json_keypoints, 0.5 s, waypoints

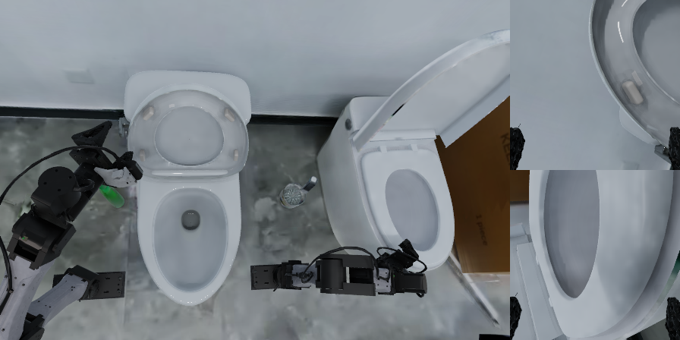R 69 -707 498, 60 -60 -53, -37 38 -85, 94. L 304 159 855, 87 -43 -22, -38 -34 -86, 94. Camera -2 -6 1591, 30 -18 -93, -5 -98 18
{"right": {"points": [-3.1, -635.8, 562.1, 90.4, -728.9, 546.6, 47.8, -685.8, 450.0]}, "left": {"points": [199.3, 210.5, 881.0, 282.6, 139.4, 806.1, 325.9, 177.7, 903.8]}}

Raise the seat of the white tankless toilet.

{"right": {"points": [-2.8, -637.2, 564.3, 90.8, -730.6, 552.3, 50.4, -689.4, 454.4]}, "left": {"points": [195.2, 214.5, 878.8, 276.6, 142.3, 803.1, 321.2, 179.2, 899.8]}}
